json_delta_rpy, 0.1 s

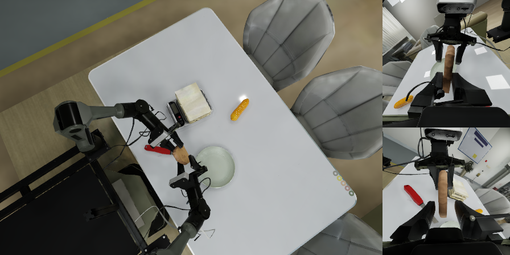R 326 -15 158, 26 91 -33, 87 -7 48, 42. L 325 55 165, 25 -88 -40, -87 -3 -49, 16. Camera 295 -110 1165, 12 20 -97, 86 -51 0

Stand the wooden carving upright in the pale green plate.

{"right": {"position": {"x": 0.4, "y": 0.8, "z": 0.1}, "rotation": {"roll": -0.2, "pitch": -0.1, "yaw": -0.1}, "grip": 0.35}, "left": {"grip": 0.00}}
